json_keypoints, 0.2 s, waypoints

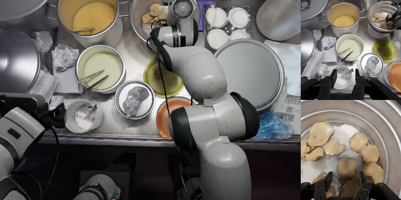R 822 -98 200, 35 1 -94, 4 -100 1, 62. L 345 274 593, 48 2 -88, -2 -100 -3, 44. Camera 307 -11 1113, 13 2 -99, 3 -100 -1
{"right": {"points": [780.2, -98.6, 312.2, 820.3, -56.6, 199.4, 823.7, -138.6, 199.9]}, "left": {"points": [287.8, 271.9, 697.9, 344.5, 241.8, 591.6, 345.7, 305.7, 593.4]}}

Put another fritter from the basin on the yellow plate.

{"right": {"points": [787.4, -98.5, 304.4, 828.9, -56.9, 192.1, 829.5, -138.6, 191.8]}, "left": {"points": [288.6, 271.9, 698.6, 344.5, 242.0, 591.9, 346.2, 305.6, 593.9]}}
